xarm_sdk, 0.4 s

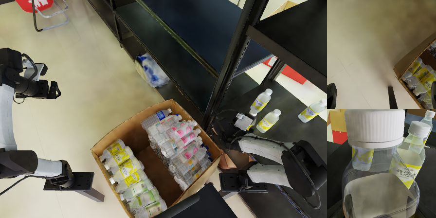R 245 -435 120, 62 -75 -21, -73 -66 18, 54. L 274 446 304, 46 1 -89, 0 -100 -2, 98. Camera -194 -25 914, 54 0 -84, 1 -100 1
right.set_servo_cartesian([245.1, -434.6, 119.9, 140.2, -73.9, -9.4])
right.set_gripper_position(465)
left.set_servo_cartesian([274.0, 446.2, 304.2, -178.8, -27.1, -0.8])
left.set_gripper_position(850)

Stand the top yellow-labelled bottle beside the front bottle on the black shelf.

right.set_servo_cartesian([234.7, -486.0, 108.2, 160.1, -83.7, -44.4])
right.set_gripper_position(342)
left.set_servo_cartesian([274.0, 446.2, 304.3, -178.8, -27.1, -0.8])
